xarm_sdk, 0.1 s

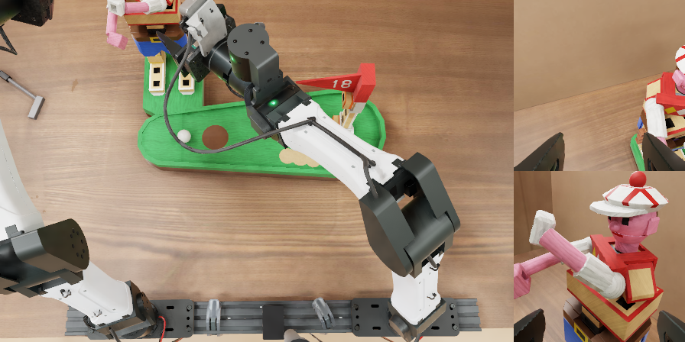R 474 155 283, 68 73 -8, 73 -68 8, 70. L 489 340 385, 83 -15 -53, -23 -97 -8, 50. Camera 32 22 907, 28 1 -96, -1 -100 -1
right.set_servo_cartesian([474.0, 154.5, 283.3, 135.7, -83.7, 91.5])
right.set_gripper_position(601)
left.set_servo_cartesian([488.5, 339.8, 385.3, -171.0, -57.5, -21.0])
left.set_gripper_position(431)

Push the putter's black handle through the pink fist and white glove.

right.set_servo_cartesian([474.1, 154.6, 283.1, 136.2, -83.6, 91.0])
right.set_gripper_position(604)
left.set_servo_cartesian([479.6, 368.8, 360.5, -168.2, -53.8, -24.4])
left.set_gripper_position(417)
